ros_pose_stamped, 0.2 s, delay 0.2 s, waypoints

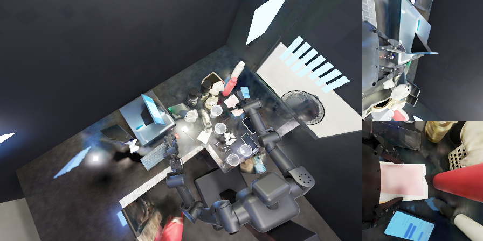R 660 -310 -11, 35 6 -93, 17 -99 0, 108. L 573 366 185, 97 -12 -22, -3 -93 36, 45. Camera 349 353 1325, 26 -10 -96, -37 -93 0
right_pose: {position: {x: 0.6603, y: -0.3100, z: -0.0114}, orientation: {x: -0.980, y: -0.084, z: -0.182, w: 0.016}}
right_gripper: {position: 0.1080}
left_pose: {position: {x: 0.5728, y: 0.3662, z: 0.1845}, orientation: {x: 0.776, y: 0.098, z: 0.604, w: 0.153}}
left_gripper: {position: 0.0454}

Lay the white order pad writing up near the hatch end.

right_pose: {position: {x: 0.6613, y: -0.3074, z: -0.0093}, orientation: {x: -0.979, y: -0.085, z: -0.183, w: 0.018}}
right_gripper: {position: 0.0993}
left_pose: {position: {x: 0.5725, y: 0.3657, z: 0.1847}, orientation: {x: 0.776, y: 0.098, z: 0.604, w: 0.153}}
left_gripper: {position: 0.0457}
